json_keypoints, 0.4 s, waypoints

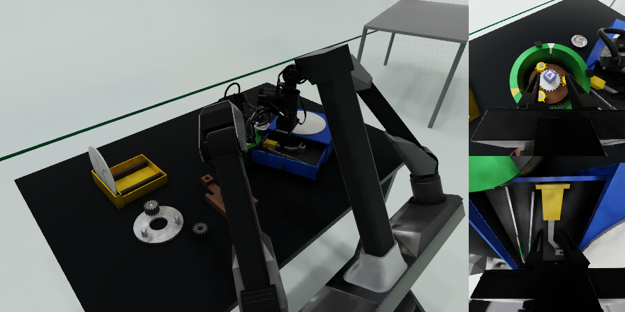R 363 -142 71, 1 1 -100, 37 -93 0, 28. L 469 -12 134, 69 -50 -52, -59 -81 -1, 44. Camera -218 593 694, 61 -53 -59, -66 -75 0
{"right": {"points": [362.2, -143.0, 190.7, 354.6, -119.7, 70.8, 372.3, -164.2, 70.6]}, "left": {"points": [385.7, 47.3, 196.9, 450.1, -38.1, 134.0, 487.6, 13.2, 134.8]}}

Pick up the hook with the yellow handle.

{"right": {"points": [362.6, -143.5, 184.0, 359.5, -132.6, 64.2, 366.9, -151.2, 63.9]}, "left": {"points": [386.9, 44.3, 188.4, 451.0, -41.2, 125.1, 488.8, 10.5, 126.0]}}
